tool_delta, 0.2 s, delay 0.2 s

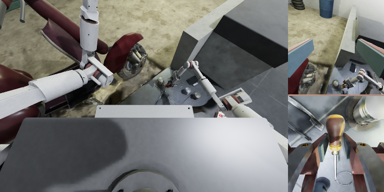R 244 882 467, -20 98 -1, -7 -1 100, 26. L 58 181 605, 57 44 70, 82 -18 -55, 78. Base. Camera 947, 0 93 37, 100 0 0

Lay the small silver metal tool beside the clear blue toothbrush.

R502493503501499496474 L500500500500500500500 B500500500
